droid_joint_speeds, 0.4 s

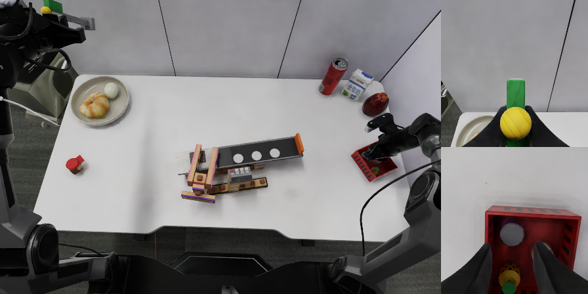R joints -28 112 -76 9 53 -64, 363 -455 71, 15 9 -98, 52 -86 1, 31. L joints 3 84 -115 0 61 4, 411 324 498, 89 5 -46, 3 -100 -6, 10. Camera 2 0 859, 42 3 -91, 4 -100 -1

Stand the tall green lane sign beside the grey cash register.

[0.00, 0.00, 0.00, 0.00, 0.00, 0.00, 0.70, -0.29, 0.03, -0.09, -0.01, 0.03, 0.10, 1.00]
